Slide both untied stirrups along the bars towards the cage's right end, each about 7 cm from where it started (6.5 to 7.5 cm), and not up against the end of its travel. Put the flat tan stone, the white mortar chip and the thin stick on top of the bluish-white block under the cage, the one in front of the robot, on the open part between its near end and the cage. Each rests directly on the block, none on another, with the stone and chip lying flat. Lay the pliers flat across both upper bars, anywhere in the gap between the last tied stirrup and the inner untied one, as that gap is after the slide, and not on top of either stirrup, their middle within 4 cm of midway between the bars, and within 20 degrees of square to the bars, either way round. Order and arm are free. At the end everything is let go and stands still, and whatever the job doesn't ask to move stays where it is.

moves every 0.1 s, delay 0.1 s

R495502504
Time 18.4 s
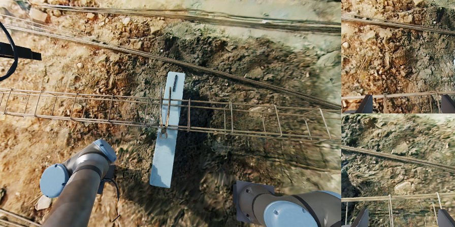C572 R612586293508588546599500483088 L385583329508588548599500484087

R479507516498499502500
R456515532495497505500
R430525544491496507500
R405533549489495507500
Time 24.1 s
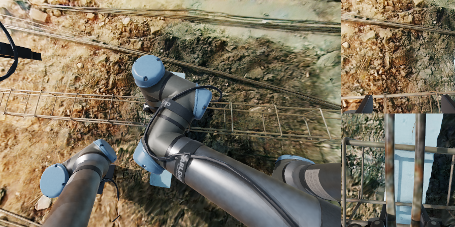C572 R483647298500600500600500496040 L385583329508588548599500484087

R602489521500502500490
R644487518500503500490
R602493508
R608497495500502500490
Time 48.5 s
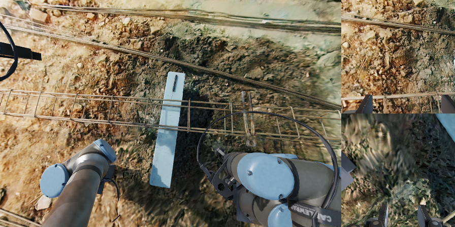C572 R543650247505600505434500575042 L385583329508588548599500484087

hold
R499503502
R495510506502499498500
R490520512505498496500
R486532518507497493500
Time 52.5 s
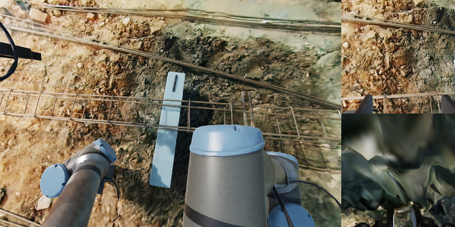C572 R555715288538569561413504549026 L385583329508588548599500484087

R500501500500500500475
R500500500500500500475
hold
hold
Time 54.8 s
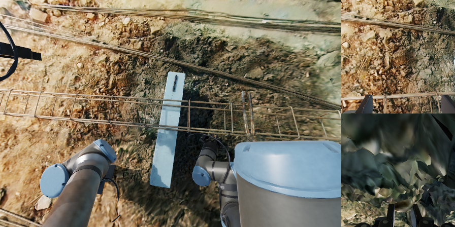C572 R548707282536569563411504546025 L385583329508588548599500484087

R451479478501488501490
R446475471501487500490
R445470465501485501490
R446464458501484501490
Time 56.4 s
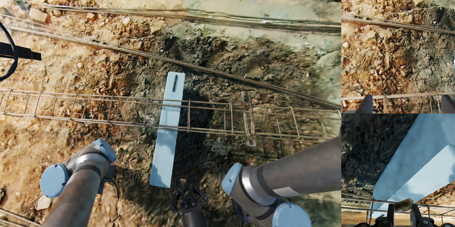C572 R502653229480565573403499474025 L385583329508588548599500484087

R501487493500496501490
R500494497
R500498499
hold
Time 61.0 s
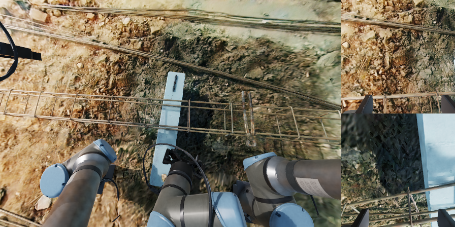C572 R510647260522583551411495545087 L385583329508588548599500484087

R587456522485537511500
R586457510486535512500
R581460499487533512500
R574463490489529513500
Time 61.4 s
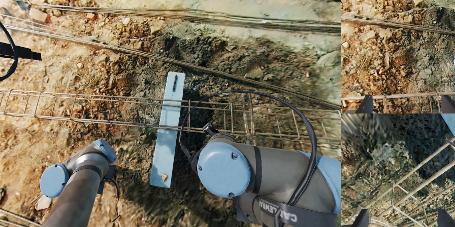C572 R542631267526594523441497581087 L385583329508588548599500484087

R563469485491526512500
R551474482494521510500
R537481484496516507500
R522488489497509504500
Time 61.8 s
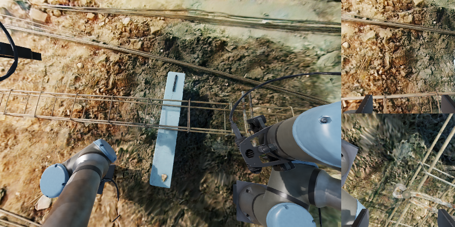C572 R564620261516599506470499595087 L385583329508588548599500484087

R509496495498504502500
R502499498
hold
hold
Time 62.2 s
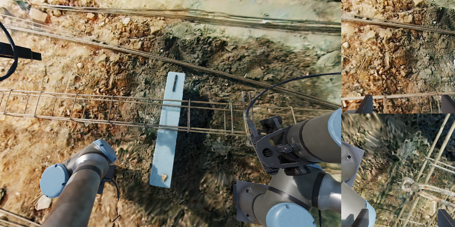C572 R568618259513599503475500597087 L385583329508588548599500484087

hold
L500498500500500500473
L500496500500500500473
L500496500500500500474
L500498500500500500489
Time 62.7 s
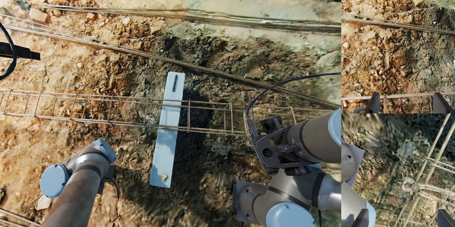C572 R568618259513599503475500597087 L385583329508588548599500484066

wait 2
L496502501500499500500
L486508503499495499500
L470518505498489497500
L453529505496483496500
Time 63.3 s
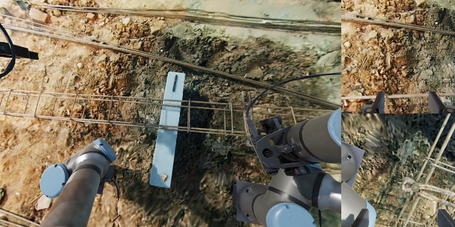C572 R568618259514599503475500597087 L382584329507588547599499488061

L438538503495478495500
L425547499494473493500
L415555490494468492500
L408563479494464491500
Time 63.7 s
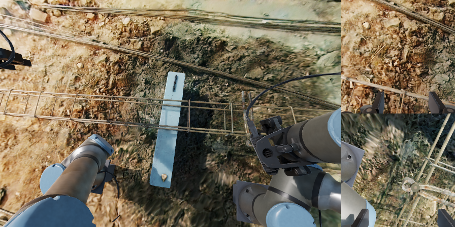C572 R568618259514599503475500597087 L359598331500590543598492517061

L406568465493461490500
L406574452494458489500
L411578437494456488500
L420581424495454488500
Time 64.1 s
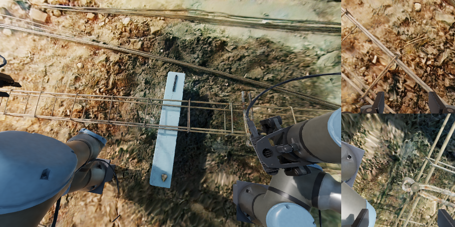C572 R568618259514599503475500597087 L324623318493594533576484563061

L433582413495453487500
L448581406495452487500
L465579402496452487500
L482576402497452487500
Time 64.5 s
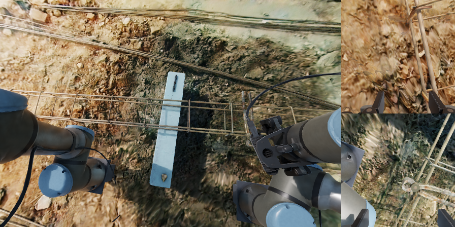C572 R568618259514599503475500597087 L300653287492597521523481595061

L497572405498452487500
L511567412498454488500
L522560421498456488500
L530554432499459489500
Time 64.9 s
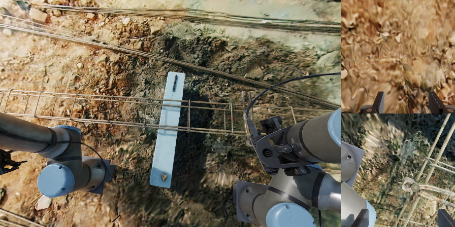C572 R568618259514599503475500597087 L298679253497599514462486591061

L534546444500462489500
L537539455500466491500
L536532465500470491500
L533526474501474493500
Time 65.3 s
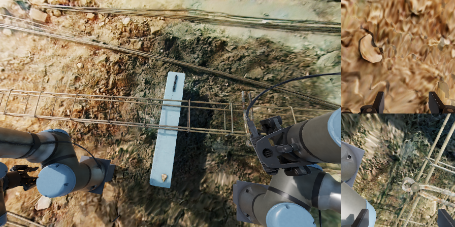C572 R568618259514599503475500597087 L310695232503599514423494564061

L527520483501479494500
L520514489501485496500
L512508494500491497500
L505503497500496499500
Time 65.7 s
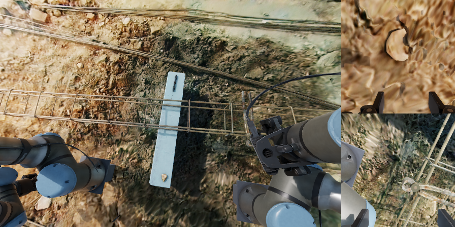C572 R568618259514599503475500597087 L319702226507598516410499543061

L502501500
hold
hold
hold
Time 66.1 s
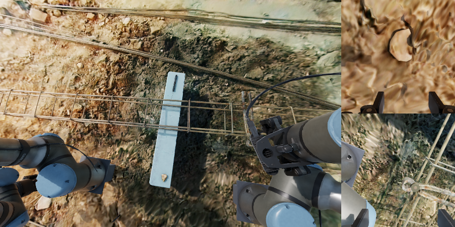C572 R568618259514599503475500597087 L320703225507598516409500541061

hold
L500502499
L498507496500500501500
L496514493500500502500
L494521490499500504500
L494525488499500505500
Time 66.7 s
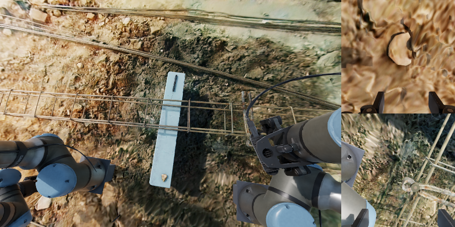C572 R568618259514599503475500597087 L319706224505599516409498541061

L495528488499500505500
L497528489499500505500
L498528490498500505500
L500525491498500505500
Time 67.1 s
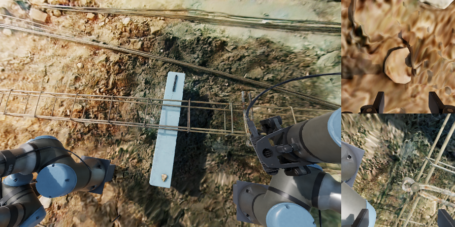C572 R568618259514599503475500597087 L317716219498599514409493541061

L501522493498500504500
L501517496499501504500
L501513497499501503500
L501508499
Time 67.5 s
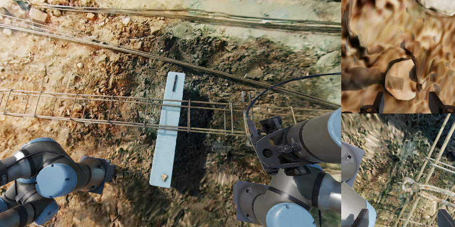C572 R568618259514599503475500597087 L317723216493599512410489541061

L501504500
hold
hold
hold
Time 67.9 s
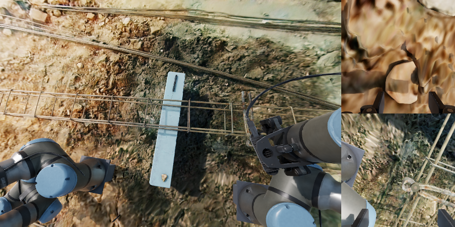C572 R568618259514599503475500597087 L317725216492599511410488542061

hold
L500505500
L500517499
L500528499
L500526500
L500514500
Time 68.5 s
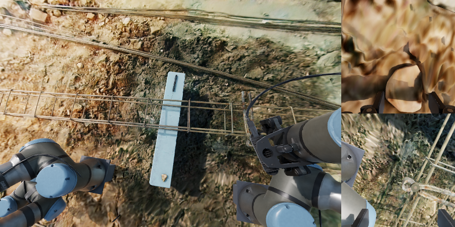C572 R568618259514599503475500597087 L317731216492599511410488542061

L500504499
hold
hold
hold
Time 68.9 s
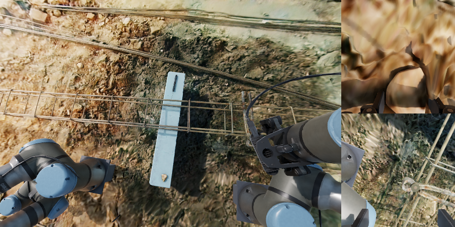C572 R568618259514599503475500597087 L317734216492599512410488542061

hold
L499500499500500500460
L500500500500500500460
L500500500500500500460
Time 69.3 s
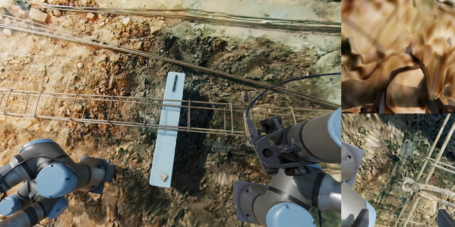C572 R568618259514599503475500597087 L317734216492599511410488542056

L500500500500500500460
L500500500500500500460
L500500500500500500460
hold
